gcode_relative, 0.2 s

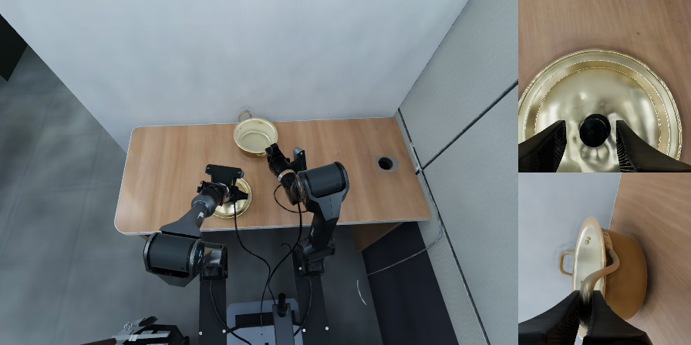R 356 -45 89, 90 31 -32, -28 -16 -95, 11. L 224 113 43, 41 -6 -91, -18 -98 -2, 43. Camera -171 11 931, 47 -1 -88, -4 -100 -1

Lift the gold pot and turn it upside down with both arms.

T1 G91 G1 X-0.1 Y1.5 Z1.8 A0.3 B-0.2 C0.1 S0.0
T2 G91 G1 X31.0 Y-3.5 Z30.3 A3.2 B0.8 C-1.3 S43.7
